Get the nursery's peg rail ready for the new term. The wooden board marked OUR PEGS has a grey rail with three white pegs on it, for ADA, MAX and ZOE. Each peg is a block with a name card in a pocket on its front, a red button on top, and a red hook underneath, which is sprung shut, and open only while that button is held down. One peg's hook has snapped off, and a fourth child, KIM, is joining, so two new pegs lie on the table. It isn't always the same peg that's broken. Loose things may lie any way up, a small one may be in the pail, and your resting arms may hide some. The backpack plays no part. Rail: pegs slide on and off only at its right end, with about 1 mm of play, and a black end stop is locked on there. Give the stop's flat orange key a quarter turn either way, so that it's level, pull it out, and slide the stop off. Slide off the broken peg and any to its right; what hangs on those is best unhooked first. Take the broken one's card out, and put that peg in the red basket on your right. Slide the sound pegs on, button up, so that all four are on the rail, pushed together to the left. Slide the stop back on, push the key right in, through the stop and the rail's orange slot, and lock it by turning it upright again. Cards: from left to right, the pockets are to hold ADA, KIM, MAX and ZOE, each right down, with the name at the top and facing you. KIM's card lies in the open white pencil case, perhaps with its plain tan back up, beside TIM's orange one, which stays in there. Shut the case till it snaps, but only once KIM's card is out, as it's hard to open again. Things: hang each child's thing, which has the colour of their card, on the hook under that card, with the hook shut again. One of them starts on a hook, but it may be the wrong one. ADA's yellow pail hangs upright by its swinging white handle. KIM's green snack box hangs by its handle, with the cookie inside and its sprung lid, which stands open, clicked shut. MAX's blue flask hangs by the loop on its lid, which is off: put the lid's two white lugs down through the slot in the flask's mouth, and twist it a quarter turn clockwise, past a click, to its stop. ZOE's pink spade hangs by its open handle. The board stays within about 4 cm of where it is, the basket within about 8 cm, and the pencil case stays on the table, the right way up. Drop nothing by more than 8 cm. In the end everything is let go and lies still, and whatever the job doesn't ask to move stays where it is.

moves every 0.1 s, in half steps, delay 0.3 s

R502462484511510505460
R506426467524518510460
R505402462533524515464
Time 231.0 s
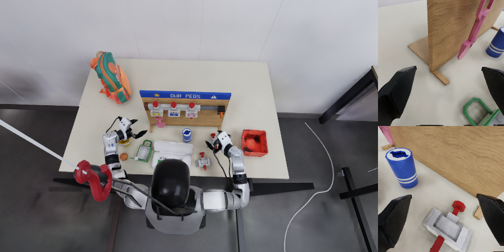C563 R530744362442539571576496565081e556733282 L439740375572536560567491426081e420725303

R506396468540526514483
R507412479538526514493
R510426486536526513500
R512440495536526513500
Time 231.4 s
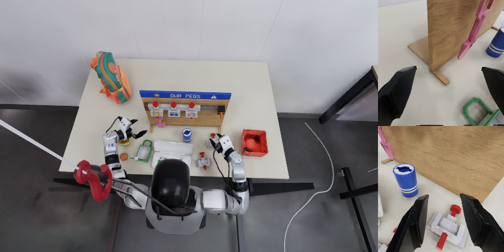C563 R531732357450524583584491553032e554735276 L439740375572536560567491426081e420725303

R511450499536526513500
R512456503536526511500
R507458504536524511500
R506464508536524511500
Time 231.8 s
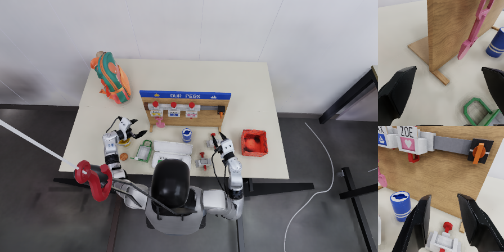C563 R533721356461504592592490539031e549739272 L439740375572536560567491426081e420725303

R507474512534526513500
R505488522534526513500
R503498528532522512500
R497504522521514507500
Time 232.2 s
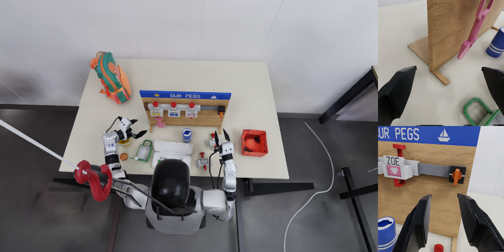C563 R537714357481477595598492518031e539744271 L439740375572536560567491426081e420725303

R493508519514508503500
R492508516512506503500
R491508518511504505500
R490508516509504504500
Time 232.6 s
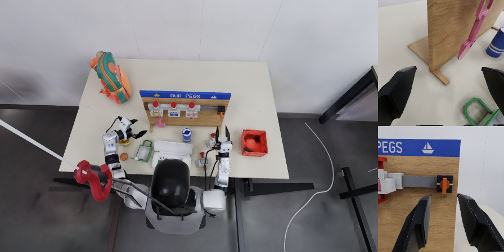C563 R539713361494463593600496504031e531746275 L439740375572536560567491426081e420725303

R490508516510502502500
R490508514510502502500
R490508514510502502500
R490504508505502503500
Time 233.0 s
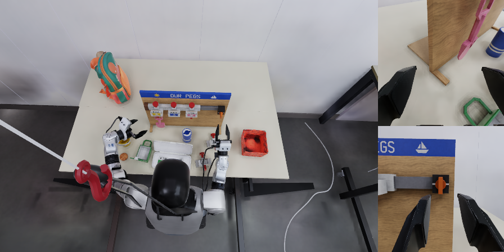C563 R540714364500457590600498499031e529746278 L439740375572536560567491426081e420725303

R489502503
R487498501
R485498500
R485498500
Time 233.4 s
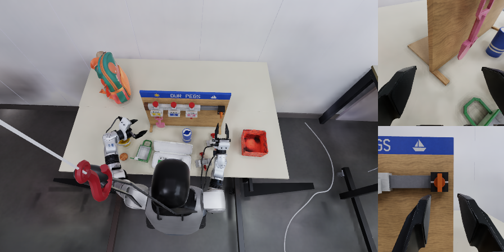C563 R540716366502454589600499497031e528746281 L439740375571536560567491426081e420725303

R485498500
R487498501
R489498501
R494498500
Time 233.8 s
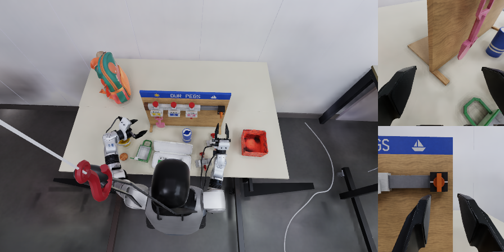C563 R540716366503454589600499496031e527746281 L439740375571536560567491426081e420725303

hold
hold
hold
hold
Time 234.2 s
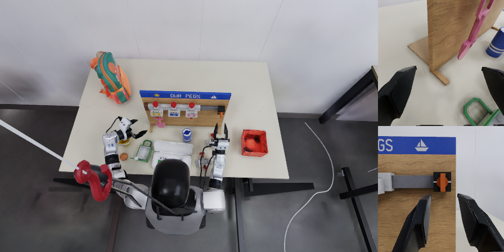C563 R539716366502454589600499498031e527746282 L439740375571536560567491426081e420725303

R499486520502500499500
R498472541505500497500
R502476550
R507488547
R511500530494502499500
R508504517
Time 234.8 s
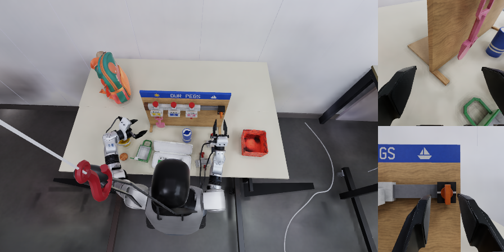C563 R537710371500450586600498499031e528745286 L439740375571536560567491426081e420725303

R507508506496502499469
R505504503498502500469
R505504503498502500483
R503504503498500500494
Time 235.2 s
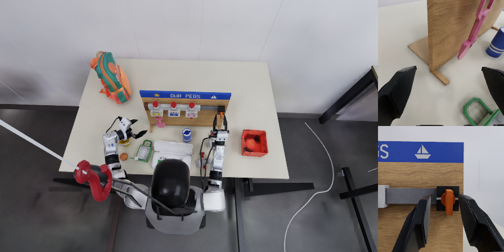C563 R538710374500451587600498499017e529744290 L439740375571536560567491426081e420725303

R503502503498500500494
R503502503498500500494
R503502503
R501502502
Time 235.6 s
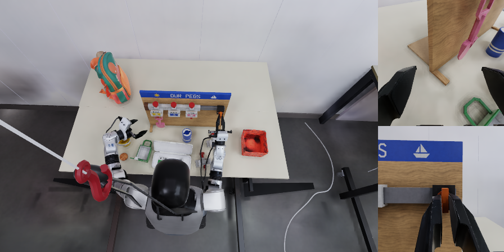C563 R538710374500451587600498498006e529744290 L439740375571536560567491426081e420725303

R501502502
R501502502
R501502502
hold
R501502502
R501502502
R501502502498502485494
R501502502498504468494
R501504502499506456494
R501504502499506456494
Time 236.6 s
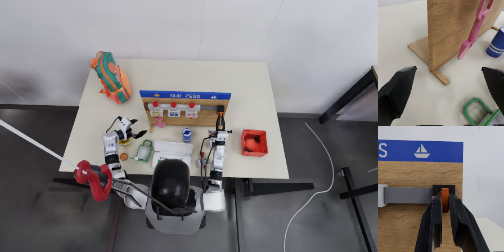C563 R538710374499451587600495499006e530744290 L439740375571536560567491426081e420725303

R501504502499506456494
R504502501497506456494
R504502501497506454494
R504504501497506454494
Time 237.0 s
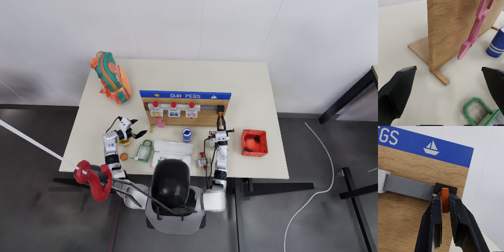C563 R538709374488453587595468497006e535743290 L439740375571536560567491426081e420725303

R506504501499506454494
R506502501499506456494
R506502501499506456494
R506502501499506456494
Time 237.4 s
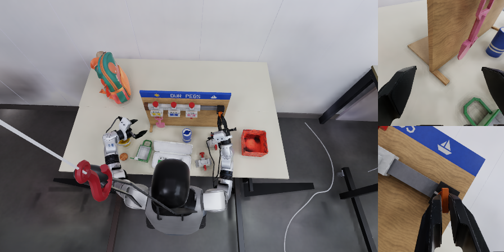C563 R537709374477459588582443495006e541741290 L439740375571536560567491426081e420725303

R508502502499508454494
R508502502499508454494
R508502502499508456494
R508500500499506456494
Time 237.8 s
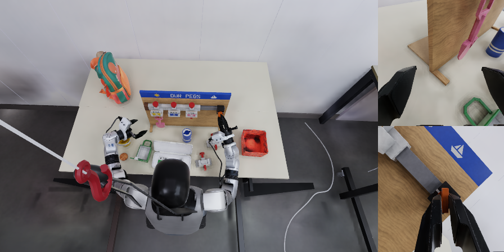C563 R537710374468467589562422494006e546738290 L439740375571536560567491426081e420725303

R508500500499506454494
R508500500499506454494
R510498501499508454494
R510498501499508454494
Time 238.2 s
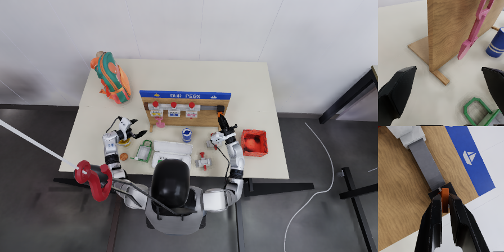C563 R536710374462477589538408493006e551735290 L439740375571536560567491426081e420725303

R510498501499508454494
R510498501499508454494
R510496501501506471494
R510496501501504488494
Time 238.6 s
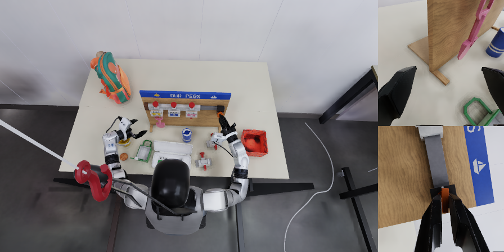C563 R536710374459488590514401493006e555732290 L439740375571536560567491426081e420725303

R510496501
R510496501
R510496501
R510494501
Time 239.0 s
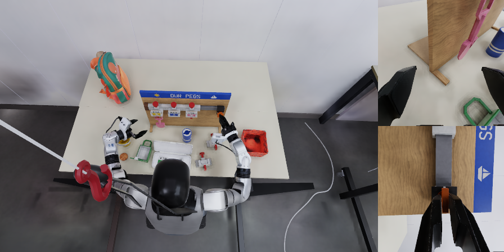C563 R536711374459494591498400493006e557729290 L439740375571536560567491426081e420725303

R510496501
R510496501
R513494499
R517494498
R515494498
R515494498
R515494500
R515494500
R515494500
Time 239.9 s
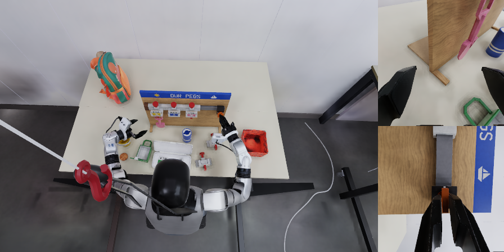C563 R536711374458495591497400493006e558729290 L439740375571536560567491426081e420725303

R515494500
R513494499
R509494498
R504496499
R500496498
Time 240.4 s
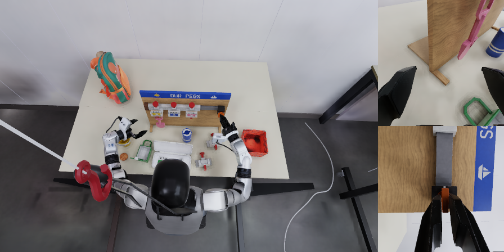C563 R537710374459495591497400493006e558729289 L439740375571536560567491426081e420725303

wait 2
R494498500
R489498501
R489498501
R490500499
R490498499
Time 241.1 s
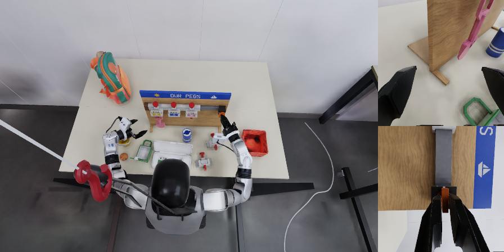C563 R538710374460495592498400493006e558729289 L439740375571536560567491426081e420725303

R492498500
R492498500
R492500500
R492500500
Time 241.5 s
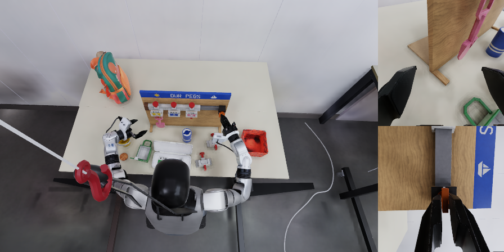C563 R538710374461495592498400493006e558729289 L439740375571536560567491426081e420725303

R492498500
R492498500
R488500499
R484500498
R484500498
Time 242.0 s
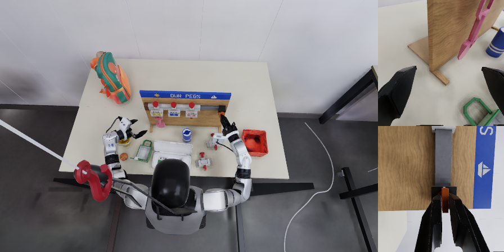C563 R538710374461494592498400493006e557730289 L439740375571536560567491426081e420725303

R488500499
R488500499
R488500499
R488500499
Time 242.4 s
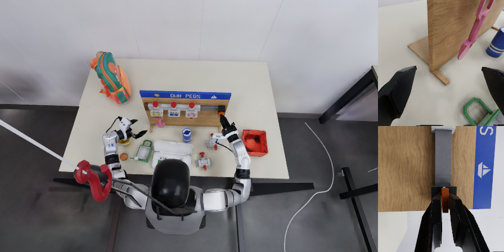C563 R537710374462494592498400493006e557730289 L439740375571536560567491426081e420725303

R488500499
R488500499
R488500499
R486500497
R485500494
R485502492
R484502490
R484502483
R485502478500494498494
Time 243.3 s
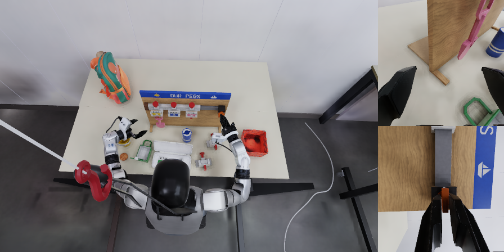C563 R537710374463494593498400493006e557730289 L439740375571536560567491426081e420725303

R485502478500494498494
R500500500500500500494
R500500500
R504500501
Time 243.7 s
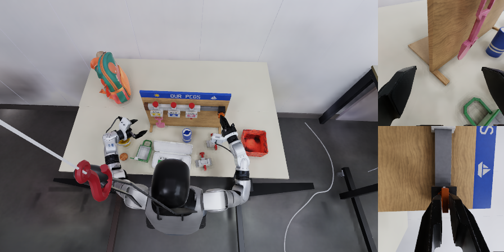C563 R537710373463494593498400493006e557731288 L439740375571536560567491426081e420725303

hold
hold
hold
hold
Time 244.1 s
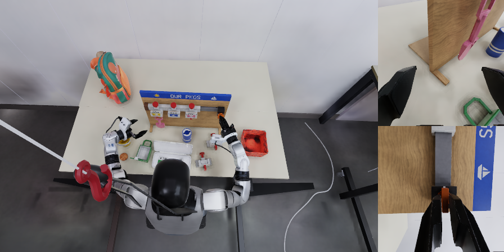C563 R536710372463494593498400493006e557731287 L439740375571536560567491426081e420725303

hold
hold
hold
hold
hold
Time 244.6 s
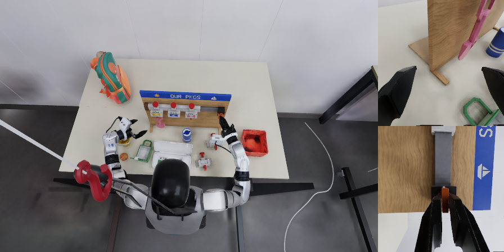C563 R537710372463494593498400493006e557731287 L439740375571536560567491426081e420725303

hold
R500500498
R501502494
R501502490
R500500485
R501500490
R501500488
R499502487
R499502487
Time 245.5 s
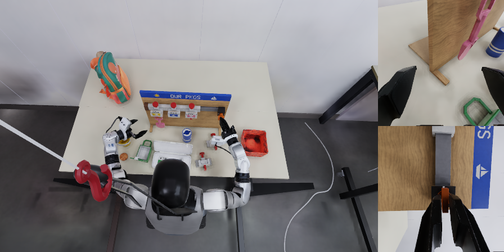C563 R537710370463494593497400492006e557732285 L439740375571536560567491426081e420725303

R500500494
hold
hold
hold
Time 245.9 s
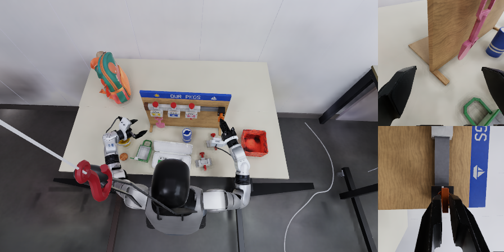C563 R537710368463494593498400492006e557732283 L439740375571536560567491426081e420725303

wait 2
R500504477
R498504452
R512510435497502489494
R525514434493504480494
R526512447491502477494
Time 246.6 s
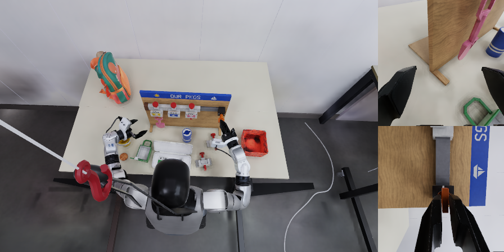C563 R537712365463495593498400494006e557732279 L439740375571536560567491426081e420725303

R529514450492504475494
R539522446489506470494
R534522455490504475494
R538522456489504470494
